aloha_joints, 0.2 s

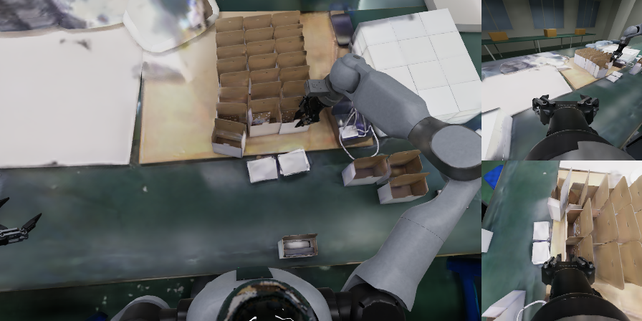R joints -142 -53 82 72 48 -10 -61, 555 -199 97, -2 34 -94, 100 7 0, 25. L joints 135 -40 -114 -92 -40 24 76, 306 584 257, 73 -40 -56, -48 -88 0, 102. Camera 96 24 1178, 30 -2 -95, -8 -100 0
[2.348, -0.697, -1.984, -1.600, -0.705, 0.411, 1.327, 1.00, -2.480, -0.924, 1.428, 1.249, 0.831, -0.170, -1.061, 0.24]

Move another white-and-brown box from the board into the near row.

[2.348, -0.697, -1.984, -1.600, -0.705, 0.411, 1.327, 1.00, -2.505, -0.935, 1.427, 1.240, 0.837, -0.171, -1.045, 0.02]
